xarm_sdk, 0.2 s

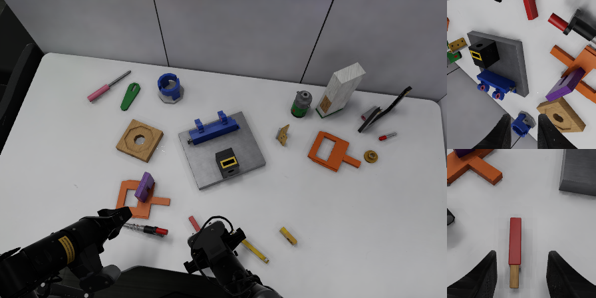R 216 19 51, 54 48 -69, 66 -75 -1, 38. L 200 174 202, 60 -35 -72, -30 74 -61, 20. Camera 101 -46 870, 38 6 -92, 16 -99 0
right.set_servo_cartesian([215.7, 18.9, 51.2, -179.6, -46.0, 41.2])
right.set_gripper_position(325)
left.set_servo_cartesian([199.7, 173.9, 202.2, -139.8, 20.0, -141.9])
left.set_gripper_position(173)

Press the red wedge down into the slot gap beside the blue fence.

right.set_servo_cartesian([208.2, 20.3, 47.1, -179.6, -45.0, 41.7])
right.set_gripper_position(329)
left.set_servo_cartesian([198.6, 175.5, 208.2, -137.8, 20.8, -141.9])
left.set_gripper_position(163)
